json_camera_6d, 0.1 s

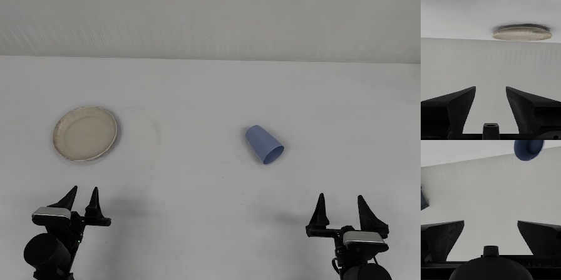R 297 135 732, 2 -90 44, -99 -7 -10, 88. L -307 125 790, 8 -78 62, -100 -4 8, 47. Camera 881, -1 -48 -88
{"right": {"position": [0.297, 0.135, 0.732], "rotation": [-0.124, 0.431, 0.894, -0.992, -0.070, -0.105], "gripper": 0.088}, "left": {"position": [-0.307, 0.125, 0.790], "rotation": [0.039, 0.621, 0.782, -0.996, -0.037, 0.080], "gripper": 0.047}}

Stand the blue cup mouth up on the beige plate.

{"right": {"position": [0.282, 0.117, 0.746], "rotation": [-0.423, 0.506, 0.752, -0.906, -0.238, -0.349], "gripper": 0.088}, "left": {"position": [-0.336, 0.098, 0.814], "rotation": [0.008, 0.766, 0.642, -0.992, -0.073, 0.100], "gripper": 0.044}}
